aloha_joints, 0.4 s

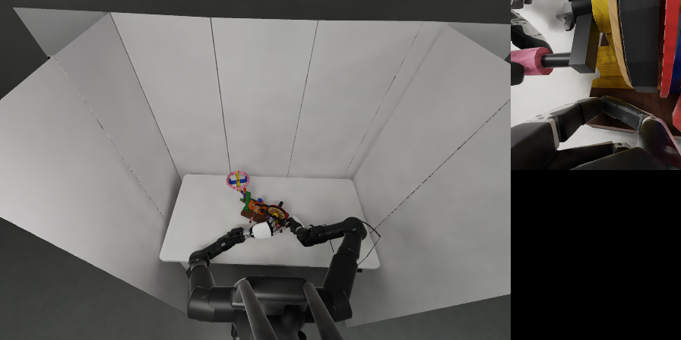R joints -65 -41 113 -18 92 8 -59, 427 -102 31, -4 78 -62, 91 -23 -34, 0, tips -3 146 169, -4 162 173, -9 119 109, -35 125 113, -59 129 105. L joints -30 21 -63 20 88 -5 54, 403 -79 92, 54 -70 -47, -37 -70 61, 17, tips 7 130 179, 7 171 177, 12 121 112, 39 124 115, 64 129 106. Camera -107 55 1200, 64 -1 -77, 1 -100 1
[-0.524, 0.374, -1.102, 0.343, 1.534, -0.081, 0.943, 0.17, 0.007, 0.130, 0.179, 0.007, 0.171, 0.177, 0.012, 0.121, 0.112, 0.039, 0.124, 0.115, 0.064, 0.129, 0.106, -1.136, -0.713, 1.965, -0.310, 1.612, 0.144, -1.026, 0.00, -0.003, 0.146, 0.169, -0.004, 0.162, 0.173, -0.009, 0.119, 0.109, -0.035, 0.125, 0.113, -0.059, 0.129, 0.105]

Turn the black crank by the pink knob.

[-0.515, 0.383, -1.111, 0.425, 1.542, -0.078, 1.008, 0.00, 0.007, 0.130, 0.179, 0.007, 0.171, 0.177, 0.012, 0.121, 0.112, 0.039, 0.124, 0.115, 0.064, 0.129, 0.106, -1.125, -0.710, 1.977, -0.301, 1.618, 0.154, -1.017, 0.00, -0.003, 0.146, 0.169, -0.004, 0.162, 0.173, -0.009, 0.119, 0.108, -0.035, 0.125, 0.113, -0.059, 0.129, 0.105]
